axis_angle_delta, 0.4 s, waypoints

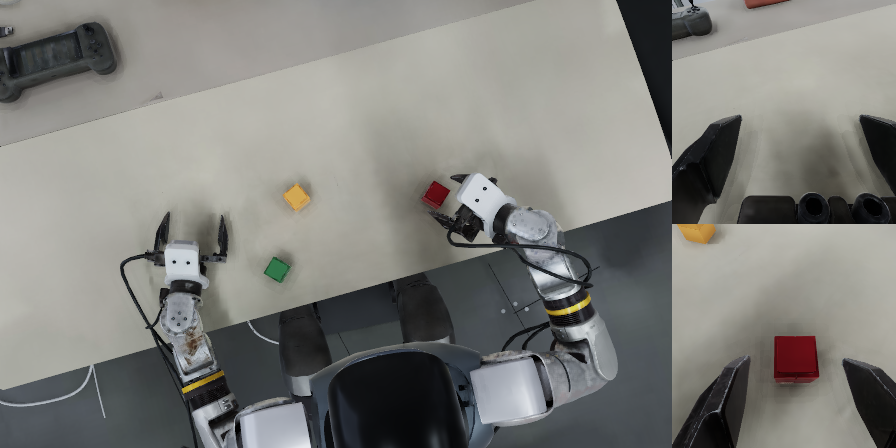R 257 -166 48, 52 54 -66, 71 -70 -1, 62. L 305 239 27, 93 -21 -30, -25 -96 -11, 81. Camera 158 26 960, 10 -1 -99, -20 -98 -1

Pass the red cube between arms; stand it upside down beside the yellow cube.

right position: 0.8 1.0 -1.6; rotation: -0.55 0.44 0.71 0.5; gripper: 6.2
